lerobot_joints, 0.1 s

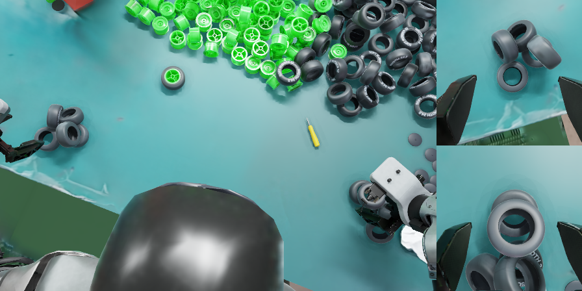R joints -1 -61 -5 -13 7 38 65, 199 -273 47, 22 31 -93, 78 -62 -2, 74. L joints 16 63 43 -1 -14 40 -72, 188 369 105, 49 -26 -84, -46 -89 0, 73. Camera 96 2 722, 21 4 -98, 19 -98 0
{"right_j1.pos": -0.7, "right_j2.pos": -61.0, "right_j3.pos": -4.7, "right_j4.pos": -13.3, "right_j5.pos": 6.7, "right_j6.pos": 38.0, "right_j7.pos": 65.1, "right_grip.pos": 90, "left_j1.pos": 15.7, "left_j2.pos": 63.5, "left_j3.pos": 42.9, "left_j4.pos": -1.3, "left_j5.pos": -13.8, "left_j6.pos": 40.2, "left_j7.pos": -72.1, "left_grip.pos": 89}

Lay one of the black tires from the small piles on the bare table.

{"right_j1.pos": -2.4, "right_j2.pos": -59.7, "right_j3.pos": -1.5, "right_j4.pos": -11.0, "right_j5.pos": 5.2, "right_j6.pos": 36.4, "right_j7.pos": 63.9, "right_grip.pos": 85, "left_j1.pos": 15.7, "left_j2.pos": 63.5, "left_j3.pos": 42.9, "left_j4.pos": -1.3, "left_j5.pos": -13.8, "left_j6.pos": 40.2, "left_j7.pos": -72.1, "left_grip.pos": 89}
